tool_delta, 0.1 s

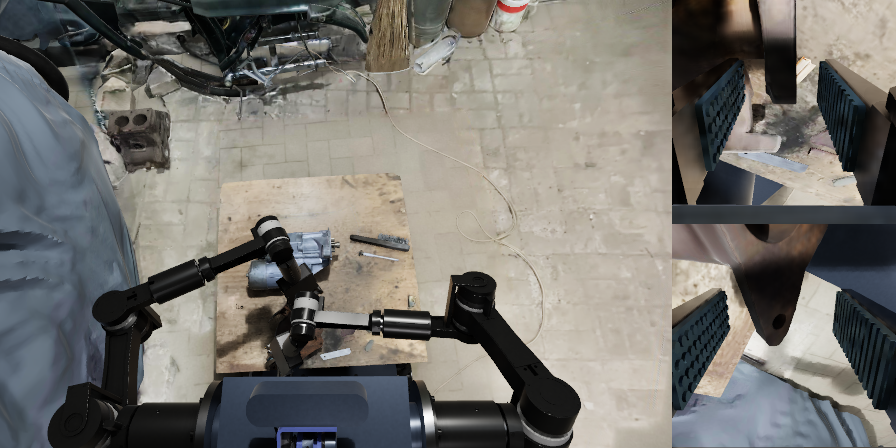R -204 1290 58, -32 93 -17, 46 -1 -89, 54. L -105 1250 237, 11 98 -17, 82 0 57, 38. Camera 1346, -2 93 37, 100 2 0

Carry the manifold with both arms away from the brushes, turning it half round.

R498499486501500500502 L501501490500500500502
